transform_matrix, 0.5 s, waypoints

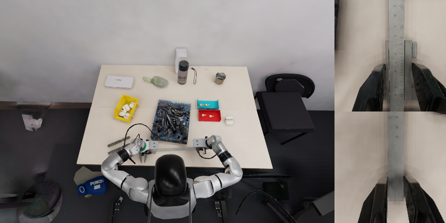R 240 -195 13, 2 41 -91, 100 -2 1, 17. L 242 108 14, -1 -38 -93, -100 2 0, 29. Camera -29 12 1076, 45 -2 -89, -6 -100 -1
right matrix: 0.012 1.000 0.021 0.240 0.913 -0.019 0.407 -0.195 0.407 0.014 -0.913 0.013; gripper: 0.017
left matrix: -0.021 -1.000 -0.009 0.242 -0.926 0.023 -0.376 0.108 0.377 0.001 -0.926 0.014; gripper: 0.029

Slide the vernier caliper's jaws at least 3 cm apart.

right matrix: 0.012 1.000 0.016 0.239 0.912 -0.017 0.409 -0.195 0.409 0.010 -0.912 0.013; gripper: 0.000
left matrix: -0.016 -1.000 -0.003 0.243 -0.927 0.016 -0.374 0.089 0.374 -0.003 -0.927 0.016; gripper: 0.000
